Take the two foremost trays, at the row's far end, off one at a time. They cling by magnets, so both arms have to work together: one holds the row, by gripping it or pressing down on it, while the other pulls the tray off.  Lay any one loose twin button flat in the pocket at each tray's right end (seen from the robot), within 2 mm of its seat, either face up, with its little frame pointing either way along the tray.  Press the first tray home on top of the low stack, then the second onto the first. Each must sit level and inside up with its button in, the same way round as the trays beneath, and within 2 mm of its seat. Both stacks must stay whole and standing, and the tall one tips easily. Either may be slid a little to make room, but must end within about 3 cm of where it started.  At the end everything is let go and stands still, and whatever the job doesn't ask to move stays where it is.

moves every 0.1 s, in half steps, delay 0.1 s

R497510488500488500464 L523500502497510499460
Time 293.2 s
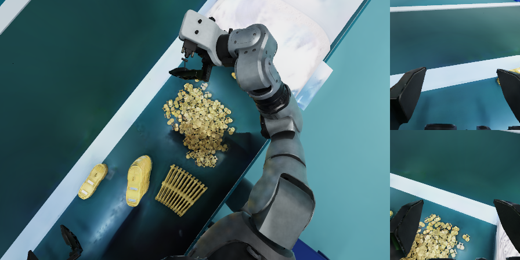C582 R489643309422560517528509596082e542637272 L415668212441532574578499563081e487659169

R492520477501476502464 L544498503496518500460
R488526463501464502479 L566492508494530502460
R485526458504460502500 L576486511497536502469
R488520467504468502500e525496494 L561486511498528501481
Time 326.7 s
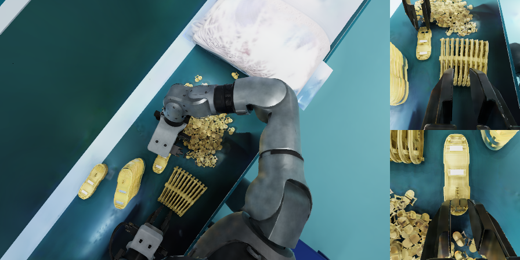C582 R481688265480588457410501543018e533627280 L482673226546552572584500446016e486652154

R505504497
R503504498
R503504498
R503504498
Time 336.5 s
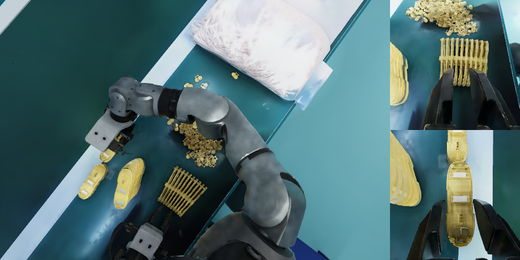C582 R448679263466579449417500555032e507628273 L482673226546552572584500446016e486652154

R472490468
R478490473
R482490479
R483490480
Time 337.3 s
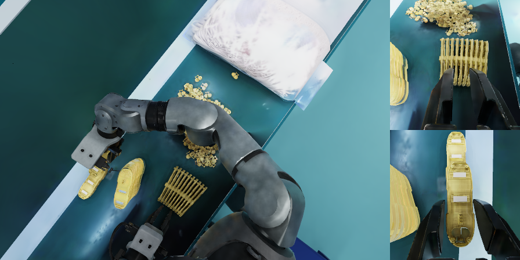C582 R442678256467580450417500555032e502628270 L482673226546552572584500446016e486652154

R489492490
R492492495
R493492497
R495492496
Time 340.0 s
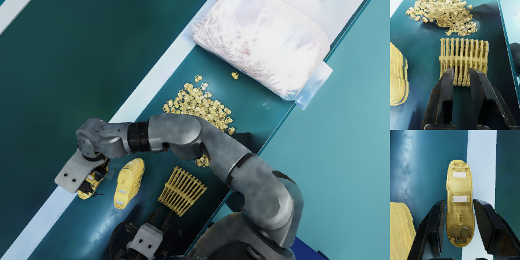C582 R436677245469583453417500556032e495627264 L482673226546552572584500446016e486652154

R487512483
R490516495
R493518497
R496516498
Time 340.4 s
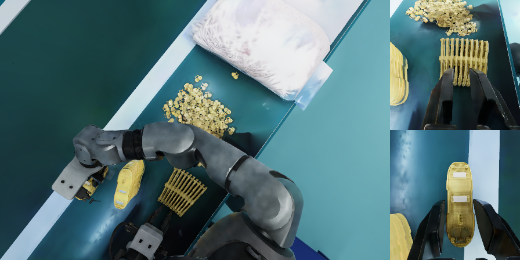C582 R434680241469583453417501556032e493627260 L482673226546552572584500446016e486652154

R499514503
R499516503
R501518502
R502520503
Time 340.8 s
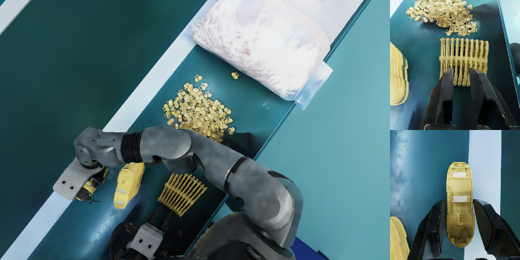C582 R433682241469583453417500556032e491628258 L482673226546552572584500446016e486652154

R504516502
R504510502
R506508501
R506510501
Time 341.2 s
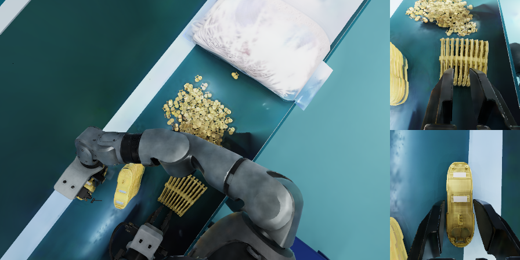C582 R433683241468582453417500556032e491628256 L482673226546552572584500446016e486652154

R506510501
R506510501
R506508501
R506508501
R504508500
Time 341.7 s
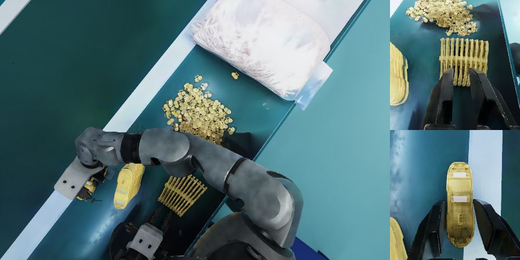C582 R433683241468582453417500556032e491628256 L482673226546552572584500446016e486652154

R506508501
R506508501
R504508500
R506508501
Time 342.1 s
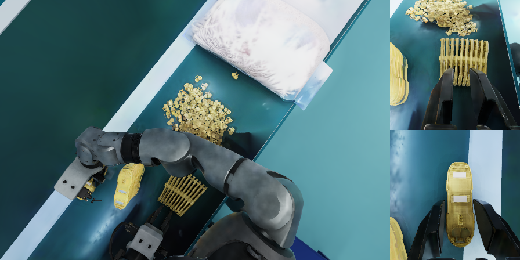C582 R433683241468582453417500556032e491628257 L482673226546552572584500446016e486652154

R506508501502500499514
R506508501502500499511
R504506500501500497506
R497496499
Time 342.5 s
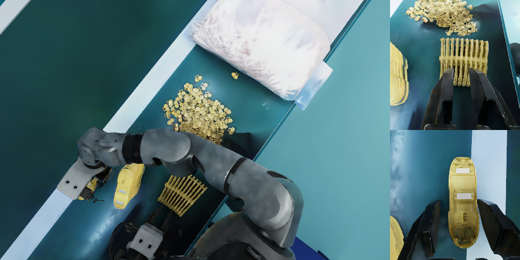C582 R434685241469583454417500556042e491629257 L482673226546552572584500446016e486652154

R497496502
R497496499
R499478503
R502460503
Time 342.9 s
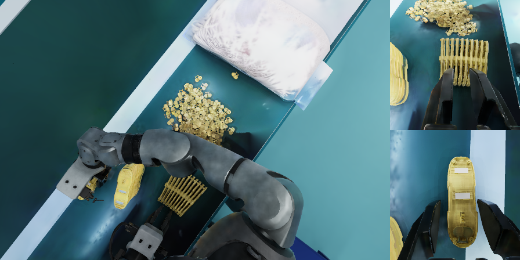C582 R434685242469583454417500556042e491629256 L482673226546552572584500446016e486652154

R512456516497498502500
R522460524494498502500
R535472540490500504500
R541484545490500504500
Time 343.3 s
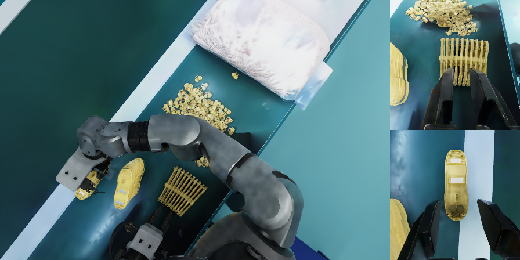C582 R437678248468584455417498556042e496627264 L482673226546552572584500446016e486652154

R530490533490498504500
R523488525492498505500
R523490528492498505500
R523490533492500505500
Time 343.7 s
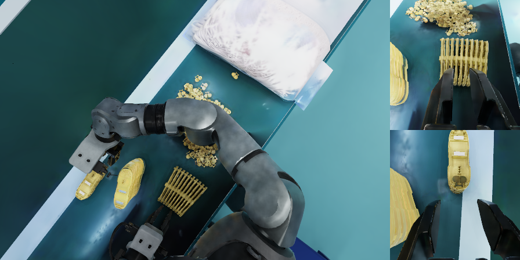C582 R443678256467582453417499556042e502627271 L482673226546552572584500446016e486652154

R516490525492500505500
R507492515493502504500
R506494513495502503500
R507494515
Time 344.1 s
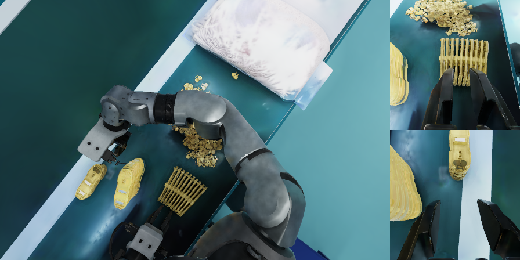C582 R446677260466581451416499555042e506628273 L482673226546552572584500446016e486652154

R511494517494502502500
R510494515494502502500
R507496515494504502500
R507496515495504503500
